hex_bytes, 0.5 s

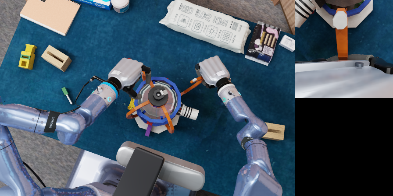R 200 1213 272, -29 94 -16, -43 2 90, 9, tips -22 91 129, -27 119 129, -29 84 76, -47 87 73, -63 88 64. L -12 1054 208, 59 69 -41, 45 14 88, 42, tips 33 77 135, 38 138 133, 36 85 76, 53 87 71, 71 91 66. Camera 1363, 0 99 17, 100 0 0

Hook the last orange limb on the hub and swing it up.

9B07FF7537EE56E806FFF80080080080080080080080080080080080080080080080080080080080080083E800800800800800800800800800800800800800800800
